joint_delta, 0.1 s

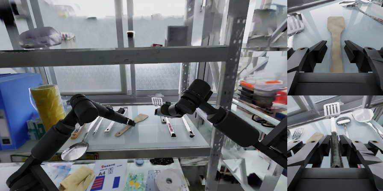R joints -7 90 37 -74 23 85 62, 746 -83 69, 85 10 -52, -1 -98 -22, 20. L joints -147 -97 129 -88 -21 86 -19, 731 103 24, 64 -41 -65, -54 -84 0, 44. Torso joints 124. Base. Camera 106 1 403, 95 3 -32, 2 -100 -2

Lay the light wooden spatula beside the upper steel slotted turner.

R500500500500500500500480 L503500501504502496501499 B500500500
